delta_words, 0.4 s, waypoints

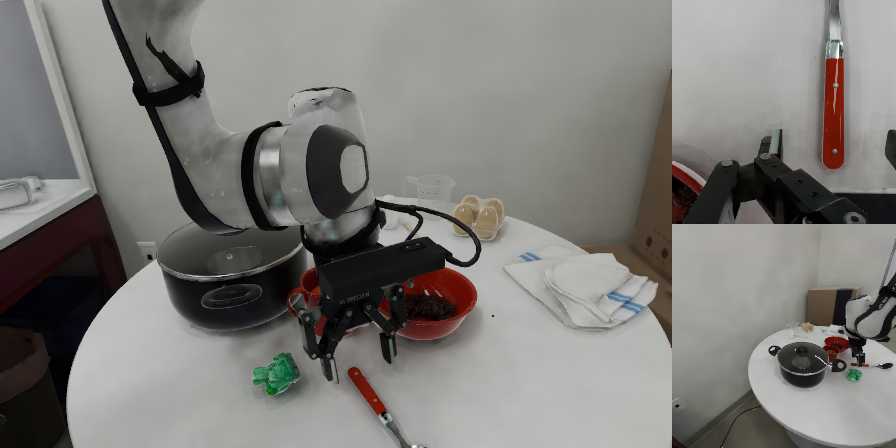R 7 403 429, 9 98 -20, -91 0 -40, 72. Camera 429, -3 42 91, 100 6 0

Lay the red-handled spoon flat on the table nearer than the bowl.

R left 3 up 101 near 2 tipaway 0 close 1
